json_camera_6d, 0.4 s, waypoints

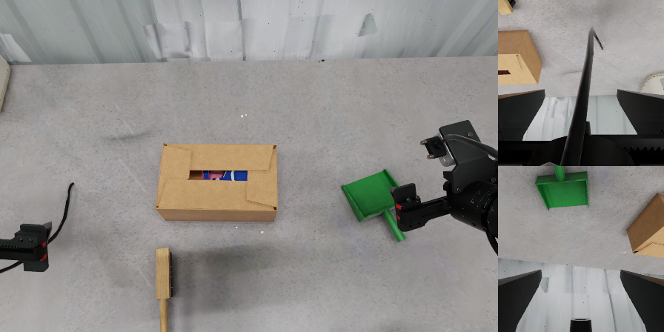R 261 28 524, -18 -19 97, -96 25 -13, 91. L -332 87 492, 3 -21 98, -100 -6 1, 92. Camera 740, 1 -39 -92
{"right": {"position": [0.261, 0.028, 0.524], "rotation": [0.213, 0.950, 0.226, -0.960, 0.247, -0.132], "gripper": 0.091}, "left": {"position": [-0.332, 0.087, 0.492], "rotation": [-0.057, 0.976, 0.212, -0.998, -0.061, 0.014], "gripper": 0.092}}

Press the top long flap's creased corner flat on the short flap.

{"right": {"position": [0.261, 0.028, 0.524], "rotation": [0.214, 0.950, 0.227, -0.960, 0.248, -0.132], "gripper": 0.092}, "left": {"position": [-0.333, 0.085, 0.491], "rotation": [-0.056, 0.974, 0.218, -0.998, -0.059, 0.008], "gripper": 0.092}}
